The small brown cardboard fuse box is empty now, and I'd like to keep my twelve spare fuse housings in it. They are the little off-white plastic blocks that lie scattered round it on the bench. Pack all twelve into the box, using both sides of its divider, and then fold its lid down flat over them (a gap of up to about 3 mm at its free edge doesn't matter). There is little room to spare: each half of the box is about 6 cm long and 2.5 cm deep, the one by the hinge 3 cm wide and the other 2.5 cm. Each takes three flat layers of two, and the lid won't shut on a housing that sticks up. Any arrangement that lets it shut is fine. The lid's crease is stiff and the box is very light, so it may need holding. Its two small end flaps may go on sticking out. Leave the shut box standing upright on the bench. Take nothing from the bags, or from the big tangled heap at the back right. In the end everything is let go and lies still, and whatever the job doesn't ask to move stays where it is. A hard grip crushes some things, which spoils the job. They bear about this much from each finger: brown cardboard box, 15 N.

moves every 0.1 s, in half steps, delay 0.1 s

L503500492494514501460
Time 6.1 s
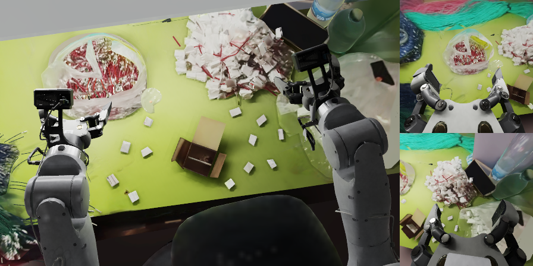C581 R556774336474559576595501532121e589768218 L437768316499557582600500502121e448764193

L506502485490528500460
L500500472481554505460
L505506458472576508460
L495504457473582516460
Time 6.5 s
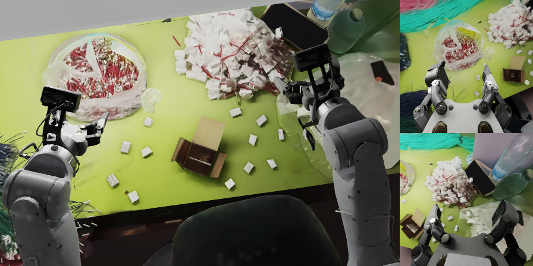C581 R556774336474559576595501532121e589768218 L442770311524566571595498470071e438761196

L497510457473582520468e341418543
L501516458476584524484e347400544
L498526451477588531494
L504532452482588534500
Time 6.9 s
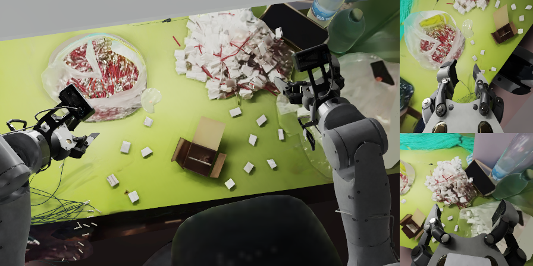C581 R556774336474559576595501532121e589768218 L444772301547581534559499419033e410746205

L503536454488588537500
L496544449492586537500
L481538452493564529500e428220582
L457562424491582541500e468206598
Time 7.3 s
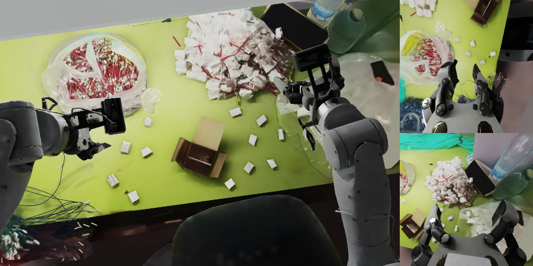C581 R556774336474559576595501532121e589768218 L453775298544589510516503401032e396723219

L432586404496602552500e498228599
L417606387500622561500e519268596
L405632375507638568500e531318586
L402650367513648573500e541366584
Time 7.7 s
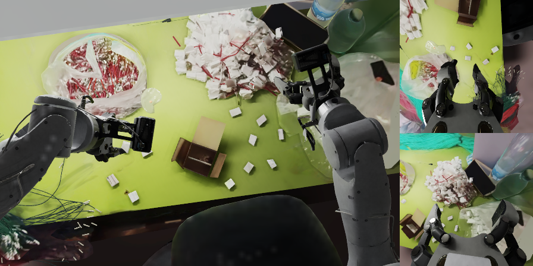C581 R556774336474559576595501532121e589768218 L460783294533594502479510403032e394703232

L406650378510630562500e545410574
L427638397509606548500e547450570
L451600429501568529500e542476555
L480552462496524512500
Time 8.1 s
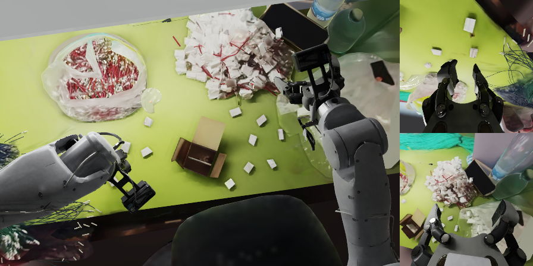C581 R556774336474559576595501532121e589768218 L450807279503600499423502437032e400690243

L495516503
L498506498
hold
hold
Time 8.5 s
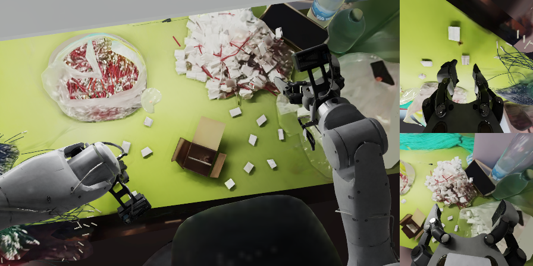C581 R556774336474559576595501532121e589768218 L448811277500600499419500441032e403691246

hold
L500518498
L500534498
L499536496
L498526498e519502521
L500514500e516494517
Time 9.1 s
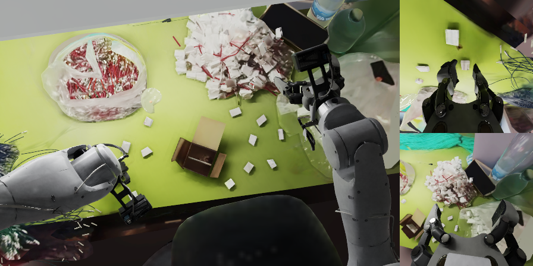C581 R556774336474559576595501532121e589768218 L448816276501600499419500441032e404693248

L496502501
L498500502
hold
L500500500500498500468
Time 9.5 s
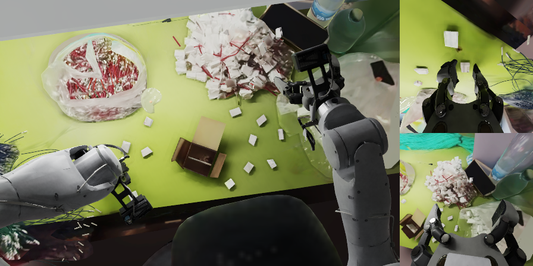C581 R556774336474559576595501532121e589768218 L448817276500600499419500442032e406692250

L500500500500498500468
L500500500500498500481
L500500500500500500484e505494505
L500500500500500500484e505494505
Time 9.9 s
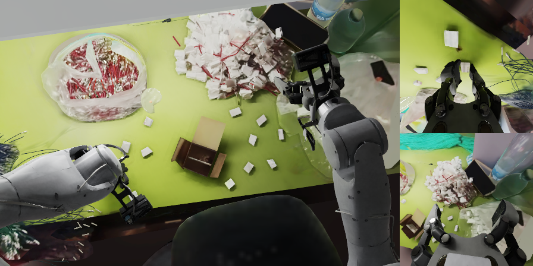C581 R556774336474559576595501532121e589768218 L448817276500600499419500441018e406692250

L498500500500500500484
hold
hold
L510486504500496500490
L519472505500494500490
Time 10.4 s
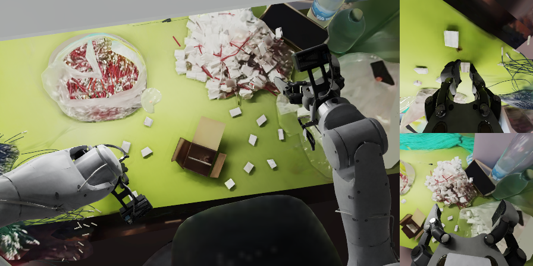C581 R556774336474559576595501532121e589768218 L448817276500600499420499440018e407692251

L564464516500484498490
L597464526500474498490e542500539
L625470528500470498490e564506555
L625476530502470500490
